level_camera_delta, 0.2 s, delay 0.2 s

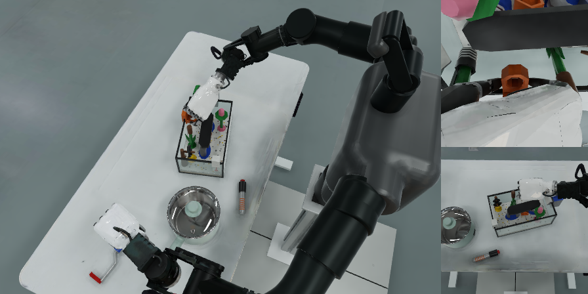R -97 892 647, -43 90 4, -15 -3 -99, 31, tips -30 98 192, -31 163 205, -32 117 142, -51 122 141, -69 129 139. L -241 800 259, -9 90 42, -76 -34 56, 26, tips 12 99 199, 12 158 209, 20 115 147, 38 118 146, 56 125 146. Camera 1002, 0 86 51, 100 0 0

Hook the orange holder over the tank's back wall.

R501506499500500500469t500500500i500500500 L500500500500500500506t500500500i500500500l500500500
